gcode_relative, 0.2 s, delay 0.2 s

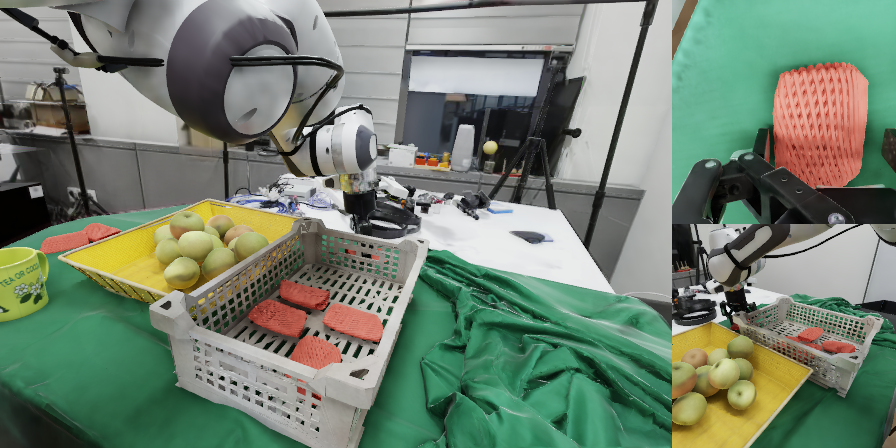R 799 -70 16, 6 -15 -99, -87 -49 2, 84. Camera 93 -297 357, 86 38 -34, 42 -91 5

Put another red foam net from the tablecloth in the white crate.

G91 G1 X-0.3 Y-0.2 Z0.8 A0.0 B0.0 C0.0 S83.9
